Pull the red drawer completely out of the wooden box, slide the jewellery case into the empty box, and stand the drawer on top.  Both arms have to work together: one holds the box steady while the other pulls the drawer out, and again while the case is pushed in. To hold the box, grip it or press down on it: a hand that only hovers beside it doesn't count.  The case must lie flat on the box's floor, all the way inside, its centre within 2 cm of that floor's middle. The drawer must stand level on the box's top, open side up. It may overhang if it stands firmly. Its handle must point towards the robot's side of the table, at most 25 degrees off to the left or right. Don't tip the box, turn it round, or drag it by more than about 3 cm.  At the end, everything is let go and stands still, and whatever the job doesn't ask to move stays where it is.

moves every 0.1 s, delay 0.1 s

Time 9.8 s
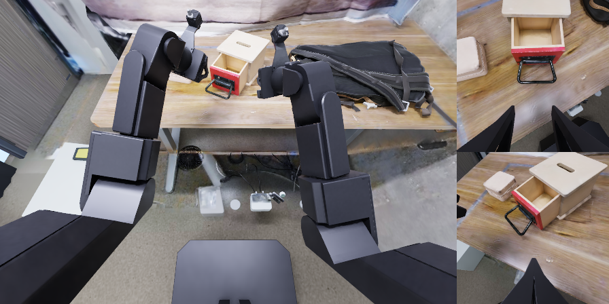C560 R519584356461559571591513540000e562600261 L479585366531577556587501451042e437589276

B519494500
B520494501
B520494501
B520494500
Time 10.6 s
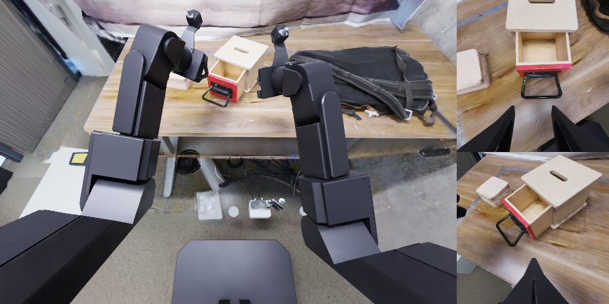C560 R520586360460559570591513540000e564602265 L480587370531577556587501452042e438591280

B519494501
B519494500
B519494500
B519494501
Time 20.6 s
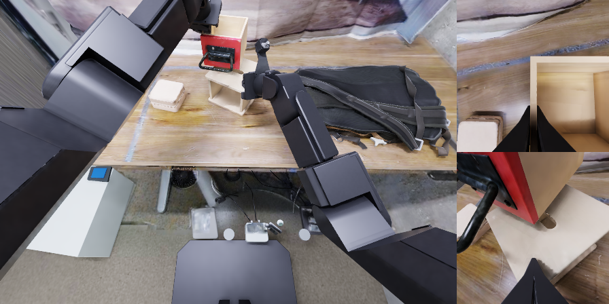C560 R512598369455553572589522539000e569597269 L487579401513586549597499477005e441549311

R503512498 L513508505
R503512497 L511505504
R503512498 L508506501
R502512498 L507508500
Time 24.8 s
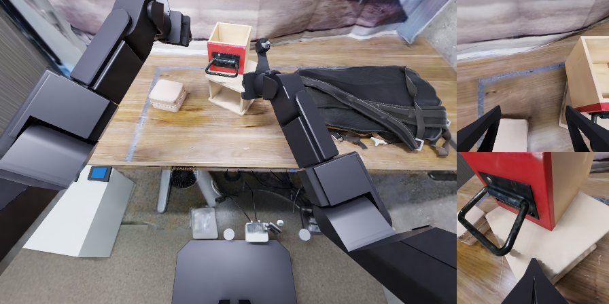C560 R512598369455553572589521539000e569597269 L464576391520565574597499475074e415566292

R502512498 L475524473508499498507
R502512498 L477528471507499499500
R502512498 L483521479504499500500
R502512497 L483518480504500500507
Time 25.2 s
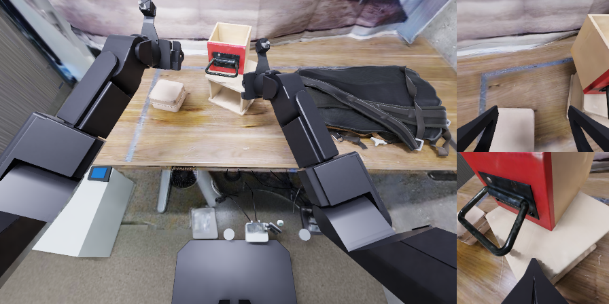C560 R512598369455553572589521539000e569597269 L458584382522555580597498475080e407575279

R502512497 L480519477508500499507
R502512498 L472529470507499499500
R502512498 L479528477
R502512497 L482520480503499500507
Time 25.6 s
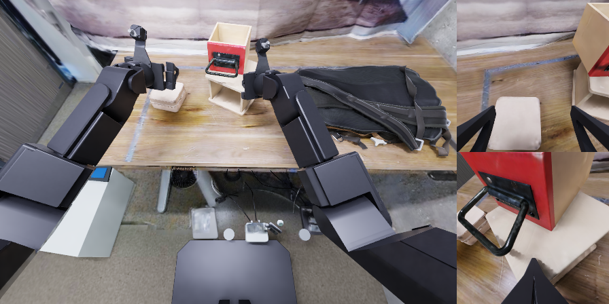C560 R512598369455553572589521539000e569597269 L452591374524546585596499474086e402580267

R502512498 L481515479509499499507
R502512497 L474529469506499500500
R502512498 L480529476501499501500
R502512498 L481522481504499500508
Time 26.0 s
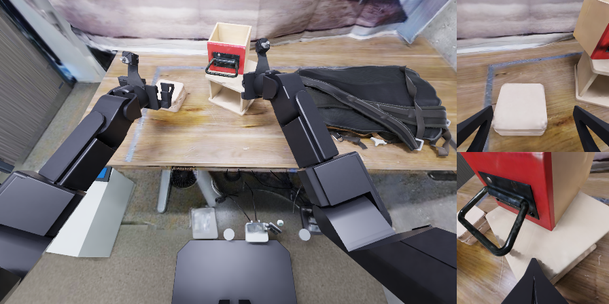C560 R512598369455553572589521540000e569597269 L448598366525536590596499473092e398583256

R502512497 L481519482510500498508
R502512498 L475532477505498500500
R502512498 L480540487499498502500
R502512498 L486531500
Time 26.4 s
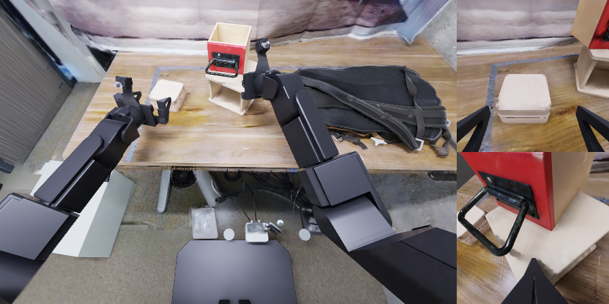C560 R512598369455553572589521540000e569597269 L444604360528524593596498472099e396585248

R502512498 L488525504498498502500
R502512498 L494519506
R502512498 L500515508
R502512498 L501514508
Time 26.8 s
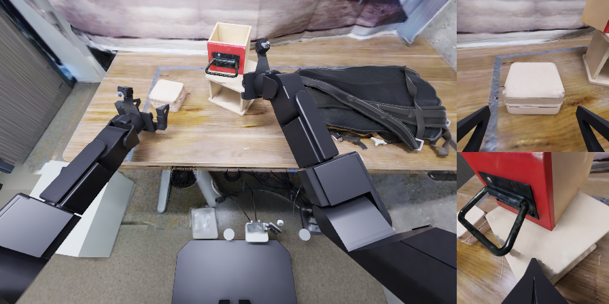C560 R512598369455553572589521540000e569597269 L441611362526524593596499473099e397586248

R502512497 L498513506
R502512498 L498513504
R502512498e506499500 L499512504
R502512498e506499500 L500511505
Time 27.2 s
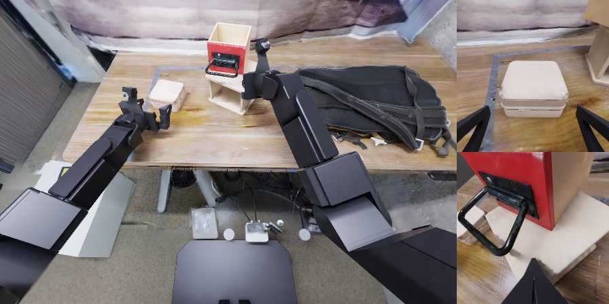C560 R512598369455553572589522539000e569597269 L442613365526524594596499474099e399586250

R502512498 L500511505
R502512497 L498509503
R502512497 L497508500
R502512497 L497506499
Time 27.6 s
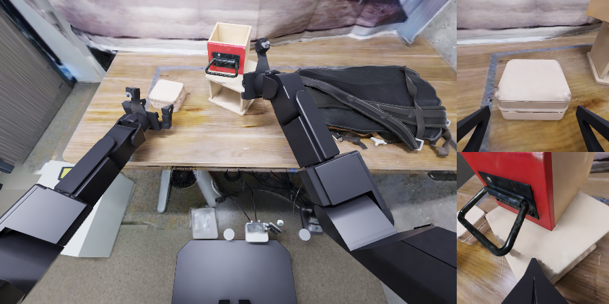C560 R512598369455553572589521540000e570597270 L442615366526524593596499474099e400587252

R502512498 L498505499
R502512498 L498505499
R502512497 L498505499
R502512497 L498504499
R502512498 L499503499
R502512498 L499502499
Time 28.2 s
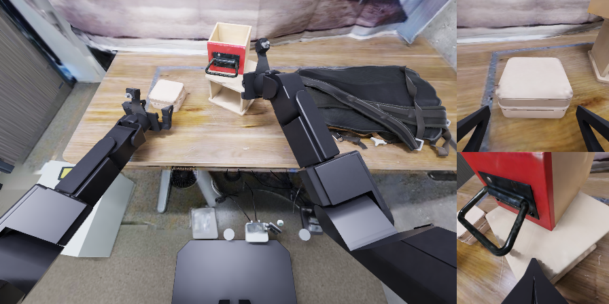C560 R512598369455553572589521540000e570597270 L442616366526525593596500474099e400587252

R502512497 L499502499
R502512497
R502512497
R502512497
R502512497
R502512497 L501502503
R502512497 L503503506
R502512497 L504502507
R502512498 L506498509
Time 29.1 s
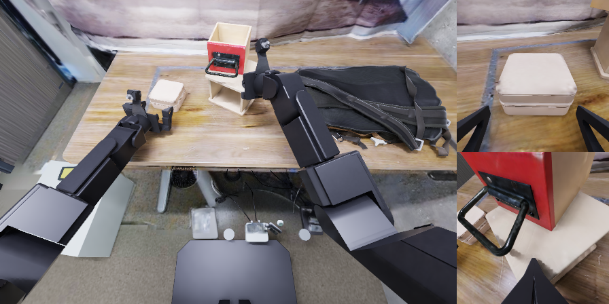C560 R512598369455553572589521540000e570597270 L441618367525526593597500474099e400587253

R502512498 L505497510
R502512497 L504497510
R502512497 L505497510
R502512497 L505497507
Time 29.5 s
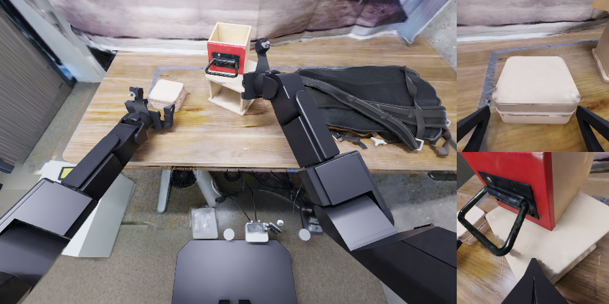C560 R512598369455553572589521540000e570597270 L442618370525526593597500474099e402587255

R502512497 L503497504
R502512497 L502498502
R502512498 L502498502
R502512497 L502498502
R502512497 L502498502
R502512498 L502498502
R502512497 L502498502
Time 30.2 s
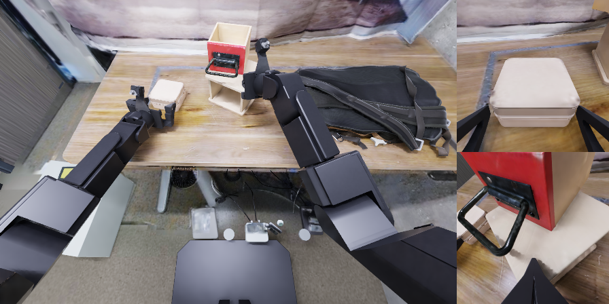C560 R512598369455553572589521540000e570597270 L443618371525526593597500474099e402587256

R502512497 L502499501
R502512497
R502512497
R502512498
R502512497
R502512497 L500500500500501500473
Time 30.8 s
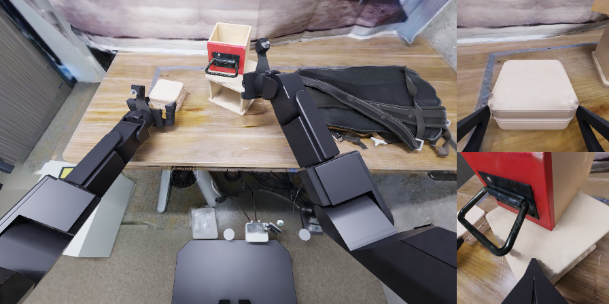C560 R512598369455553572589521540000e570597270 L443617371525525593597500474099e403587256

R502512497 L500500500500501500473
R502512498 L499500500500500500476
R502512497 L499500500500500500476
R502512498 L499500500500500500476
R502512497 L501490497
R502512497 L503480494500502500490
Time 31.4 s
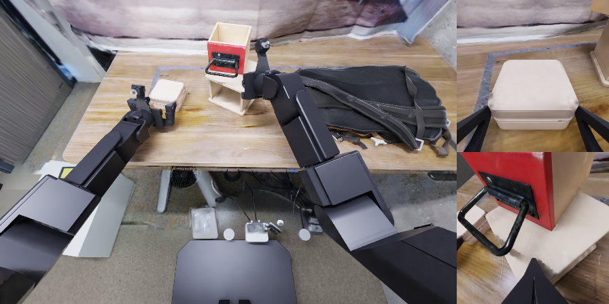C560 R512598369455553572589521540000e570597270 L444617371526526593596500474097e402587256

R502512498 L514479483502507499490
R502512497 L518484474503511500490
R502512497 L521494467501512500490
R502512497 L513497477500507500490
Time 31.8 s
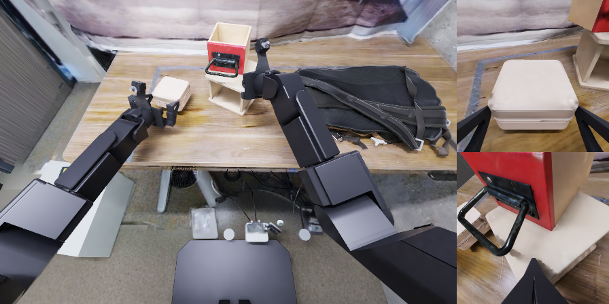C560 R512598369455553572589521540000e570597270 L450612365535525590593500464097e400586254

R502512498 L518495482500505500490
R502512498 L526495480501506499490
R502512497 L531496477501507499490
R502512497 L533499477500506500490
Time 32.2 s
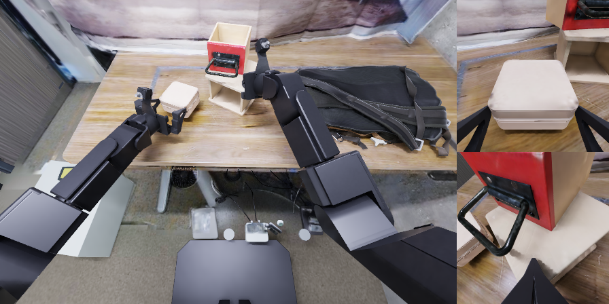C560 R512598369455553572589521540000e570597270 L457611358542525587590500457097e399586251

R502512497 L536497480501505499490
R502512498 L539495482501504497490
R502512497 L528497486500503498490e512512493
R502512497 L521497488501503499490
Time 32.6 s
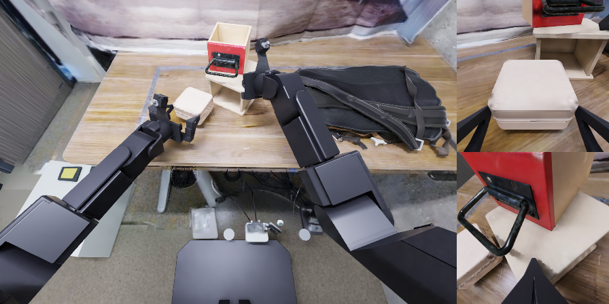C560 R512598369455553572589521540000e570597270 L469611352546526585588501452097e401589249

R502512497 L517497489
R502512497 L517496490500502498490
R502512497 L518497490500503498490
R502512497 L515498491
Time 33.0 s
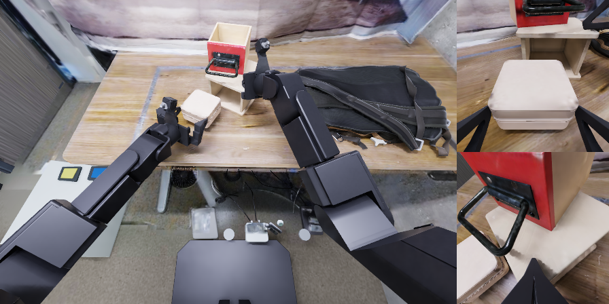C560 R512598369455553572589521540000e570597270 L474611350548526584587501450097e404591248

R502512497 L514498491
R502512497 L513498491
R502512497 L512498492
R502512497 L511498492500502498490
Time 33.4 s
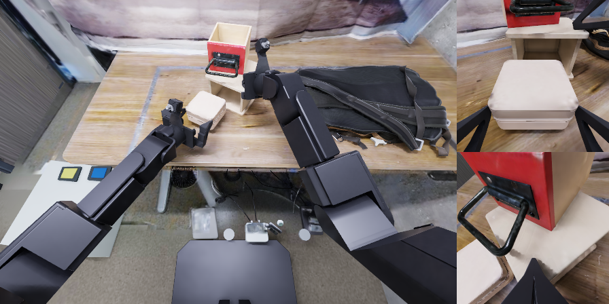C560 R512598369455553572589521540000e570597270 L478611348549526583586501449097e406592248

R502512498 L511497492
R502512497 L508498493
R502512498 L507498494
R502512498 L505498495
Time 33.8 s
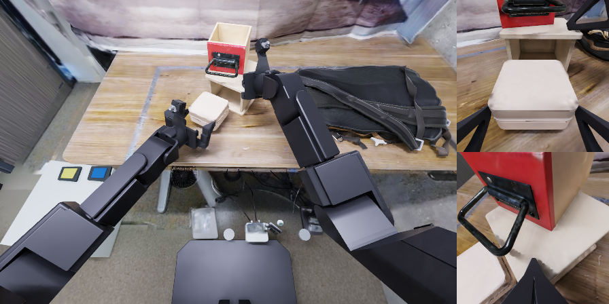C560 R512598369455553572589521540000e570597270 L480611347550526583586500448097e406593248

R502512497 L504498495
R502512497 L504498495
R502512497 L504498495
R502512497 L503498497
R502512497 L501498499
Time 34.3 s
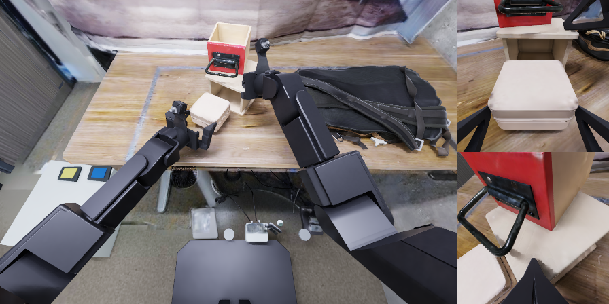C560 R512598369455553572589521540000e570597270 L481611346550526582585499448097e407593247

R502512497
R502512497
R502512497
R502512497
R502512498
R502512497 L504502506501502500490
R502512497 L509504511500503500490
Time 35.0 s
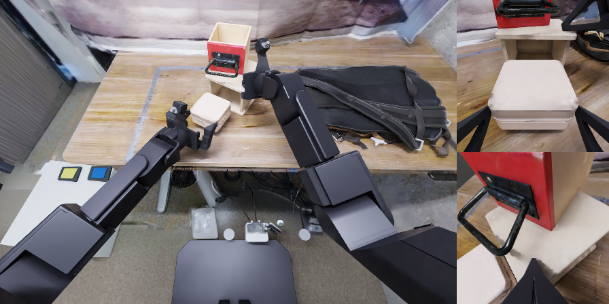C560 R512598369455553572589521540000e570597270 L482611346551525582585499447097e407594248

R502512498 L512507524
R502512497 L514503535
R502512497 L510500528
R502512497 L510502527
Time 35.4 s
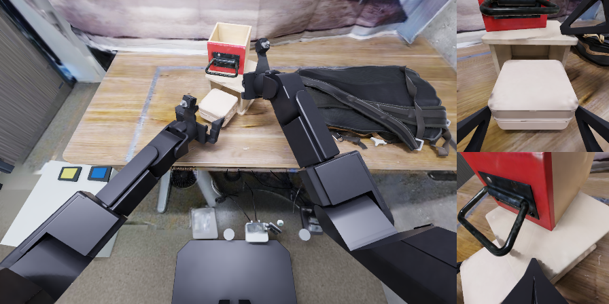C560 R512598369455553572589521540000e570597270 L488612353553524581584498445097e412594254

R502512498 L512506530
R502512497 L511502527
R502512497 L511500528
R502512498 L511504531
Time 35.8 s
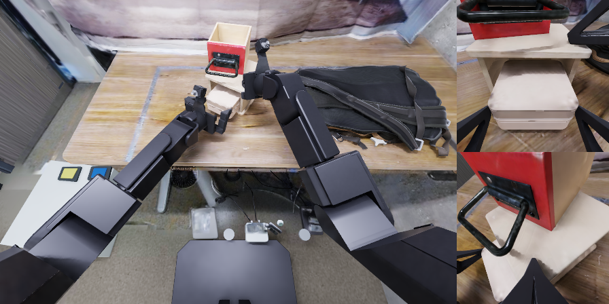C560 R512598369455553572589521540000e570597270 L493612361553525581584498445097e419594263

R502512498 L509504528
R502512497 L503503516
R502512497 L498507508
R502512498 L497508508
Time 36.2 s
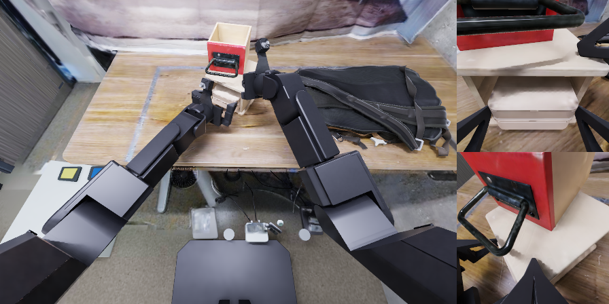C560 R512598369455553572589521540000e570597270 L497613368553524581584498446097e424593269

R502512498 L500505508
R502512498 L500502507501500501514
R502512497 L499501506
R502512497 L498501505
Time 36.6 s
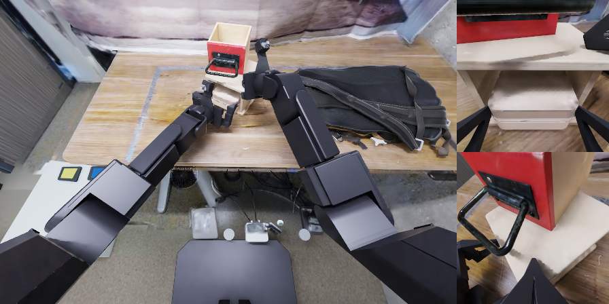C560 R512598369455553572589521540000e570597270 L497615369553524581584499446097e425593269

R502512497 L498501505
R502512498 L498502504
R502512497 L497502504
R502512497 L497502503
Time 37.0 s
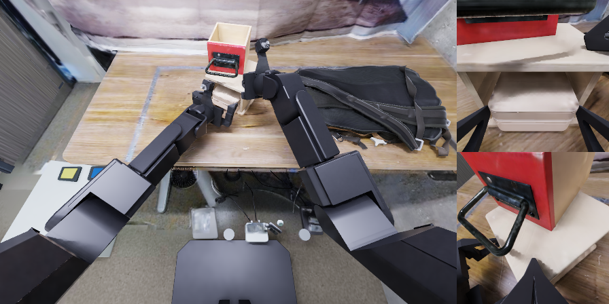C560 R512598369455553572589521540000e570597270 L498615369553524581584499445099e425593270

R502512498 L493501496
R502512498 L489501487
R502512498 L490503488500499500476
R502512497 L492509491499499501476
